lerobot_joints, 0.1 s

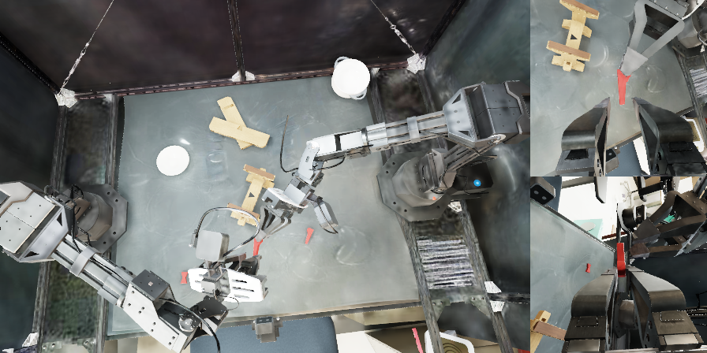R joints -4 0 28 -94 -49 -3, -129 -12 235, -71 61 -36, -7 44 90, 8. L joints -38 20 -16 42 87 -122, -171 16 245, 50 -45 -74, -23 -89 38, 25. Camera -222 -22 923, 31 -2 -95, -10 -99 -2
{"right_j1.pos": -4.4, "right_j2.pos": -0.4, "right_j3.pos": 28.3, "right_j4.pos": -93.7, "right_j5.pos": -48.7, "right_j6.pos": -2.6, "right_grip.pos": 13, "left_j1.pos": -37.7, "left_j2.pos": 19.6, "left_j3.pos": -16.4, "left_j4.pos": 42.1, "left_j5.pos": 86.5, "left_j6.pos": -122.2, "left_grip.pos": 39}

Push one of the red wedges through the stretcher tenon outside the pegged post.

{"right_j1.pos": -5.9, "right_j2.pos": -1.1, "right_j3.pos": 28.5, "right_j4.pos": -95.3, "right_j5.pos": -49.6, "right_j6.pos": -6.3, "right_grip.pos": 0, "left_j1.pos": -39.4, "left_j2.pos": 19.0, "left_j3.pos": -18.8, "left_j4.pos": 41.9, "left_j5.pos": 89.1, "left_j6.pos": -121.2, "left_grip.pos": 41}
